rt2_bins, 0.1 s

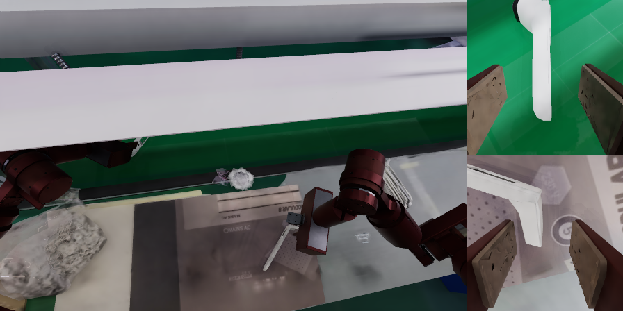R 324 -260 28, 0 -1 -100, 89 -46 0, 34. L 645 199 54, 52 -37 -77, -58 -82 0, 45. Base. Head -10 64. Camera 273 -14 655, 42 -15 -89, -17 -98 8

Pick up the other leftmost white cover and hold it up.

0 128 128 133 128 128 128 140 128 128 128 128 128 128 102 128 128 128 128 128
